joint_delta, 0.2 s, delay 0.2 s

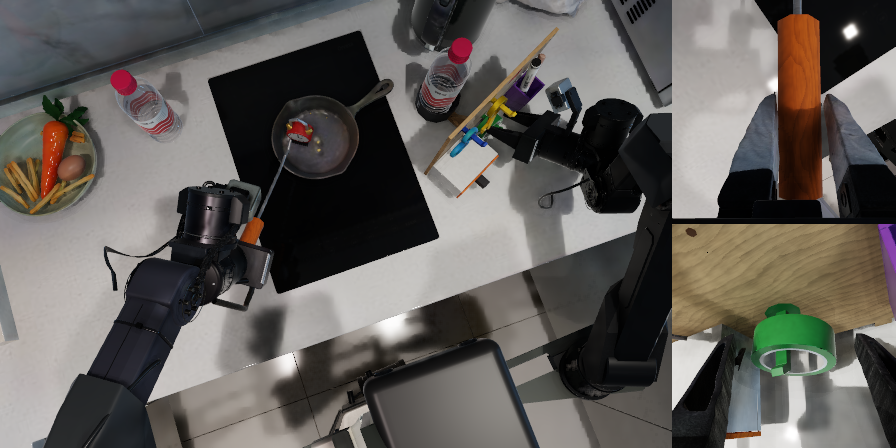R joints -24 120 -31 -71 52 7, 409 -363 64, 76 51 -41, 28 -82 -49, 63. L joints -36 106 -96 50 8 6, 354 118 180, 21 -17 -96, -62 -78 1, 22. Camera 230 24 906, 15 -6 -99, -38 -93 0

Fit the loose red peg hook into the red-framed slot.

R446492569470548468501 L500500500500500500478
